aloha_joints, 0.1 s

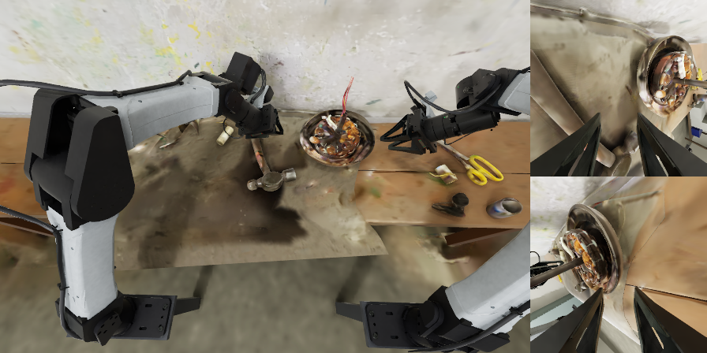R joints -17 120 91 -59 -40 0, 419 -323 87, 22 60 -77, -19 -74 -64, 41. L joints -28 129 103 -33 22 -26, 456 -6 76, 24 -55 -80, -22 -83 51, 47. Camera 55 0 546, 48 2 -88, 3 -100 -1
[-0.494, 2.258, 1.803, -0.579, 0.386, -0.452, 0.48, -0.288, 2.086, 1.594, -1.027, -0.697, -0.001, 0.41]

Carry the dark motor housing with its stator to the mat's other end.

[-0.520, 2.280, 1.851, -0.487, 0.462, -0.579, 0.48, -0.294, 2.100, 1.610, -1.035, -0.727, 0.004, 0.41]
